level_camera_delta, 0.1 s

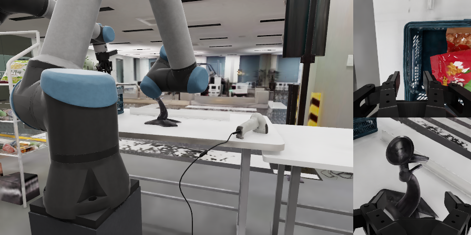R -59 82 971, -14 58 80, 93 -20 30, 85. L -427 -3 1325, 9 96 27, -27 29 -92, 35. Camera 225, 0 19 98, 100 0 0

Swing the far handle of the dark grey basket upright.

R500500500500500500501 L490516516507499498501
